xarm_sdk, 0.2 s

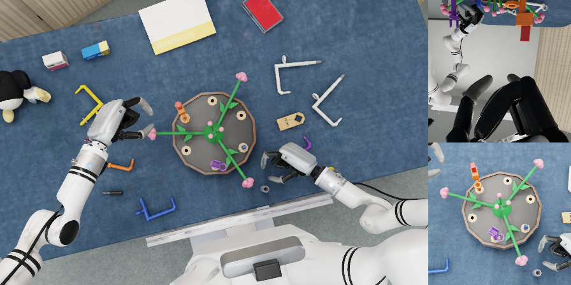R 193 -115 61, -29 92 -26, 95 31 2, 27, tips -21 101 116, -37 125 138, -30 83 79, -44 83 63, -60 81 54. L 388 157 252, -13 -97 -21, 99 -12 -6, 22, tips 17 98 119, 42 119 139, 32 81 77, 43 81 61, 56 86 48. Camera 225 42 1008, 10 -2 -99, -24 -97 0
right.set_servo_cartesian([193.3, -114.6, 60.7, 175.1, -74.8, 112.8])
right.set_gripper_position(234)
right.move_thumb(-21.0, 100.7, 116.3)
right.move_index(-37.4, 125.2, 138.5)
right.move_middle(-30.5, 82.7, 79.1)
right.move_ring(-44.2, 83.4, 63.2)
right.move_little(-60.2, 81.0, 54.0)
left.set_servo_cartesian([388.3, 156.5, 251.9, -163.1, 77.1, 99.5])
left.set_gripper_position(191)
left.move_thumb(16.7, 98.4, 119.1)
left.move_index(41.7, 119.4, 139.1)
left.move_middle(31.6, 80.5, 76.7)
left.move_ring(42.8, 80.7, 61.3)
left.move_little(56.0, 86.0, 48.3)

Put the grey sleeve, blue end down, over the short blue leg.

right.set_servo_cartesian([178.7, -117.5, 54.8, 175.4, -74.8, 114.9])
right.set_gripper_position(290)
right.move_thumb(-20.8, 101.2, 115.7)
right.move_index(-37.4, 125.1, 138.5)
left.set_gripper_position(233)
left.move_thumb(16.5, 98.6, 118.8)
left.move_index(41.7, 118.9, 138.9)
